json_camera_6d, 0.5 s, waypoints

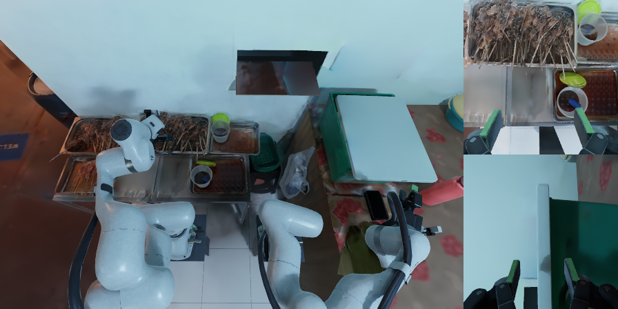R 744 149 895, 48 -79 39, 2 45 89, 61. L -335 -68 995, 1 2 100, 100 -3 -1, 91. Camera 1125, 0 -46 -89
{"right": {"position": [0.744, 0.149, 0.895], "rotation": [0.877, 0.421, -0.233, 0.018, 0.454, 0.891], "gripper": 0.061}, "left": {"position": [-0.335, -0.068, 0.995], "rotation": [-0.026, -0.999, 0.021, 1.000, -0.027, -0.010], "gripper": 0.091}}

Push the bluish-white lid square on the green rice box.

{"right": {"position": [0.791, 0.146, 0.901], "rotation": [0.886, 0.410, -0.215, 0.000, 0.464, 0.886], "gripper": 0.000}, "left": {"position": [-0.335, -0.068, 0.995], "rotation": [-0.026, -0.999, 0.021, 1.000, -0.027, -0.010], "gripper": 0.091}}
